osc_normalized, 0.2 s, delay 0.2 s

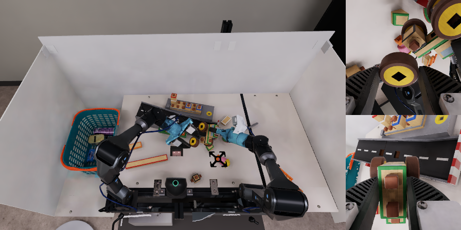R 282 -150 150, 58 61 -53, 12 -71 -69, 31. L 226 -42 149, -16 -72 -67, 40 -67 62, 51. Camera -196 35 1006, 56 2 -83, 0 -100 -2

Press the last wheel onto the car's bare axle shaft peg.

[0.000, 0.000, 0.000, 0.000, 0.000, 0.000, 1.00, 0.023, -0.026, 0.002, -0.027, -0.011, 0.020, 0.77]
